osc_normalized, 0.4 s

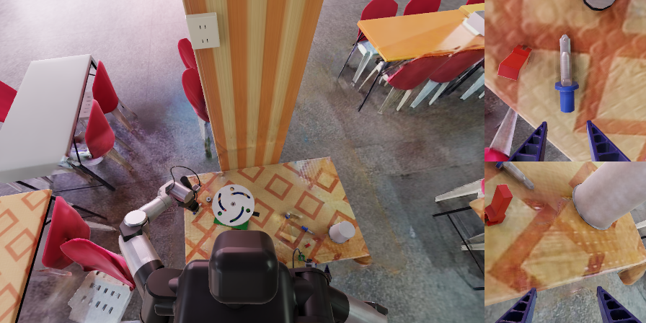R 106 -412 75, 68 -48 -55, -12 -82 56, 54. L 401 280 68, 1 -5 -100, -46 -89 4, 37. Camera 37 -32 1314, 48 2 -88, 0 -100 -2

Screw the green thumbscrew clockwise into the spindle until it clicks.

[0.001, 0.118, -0.024, 0.052, -0.053, 0.082, -0.05, 0.000, 0.000, 0.000, 0.000, 0.000, 0.000, 0.27]
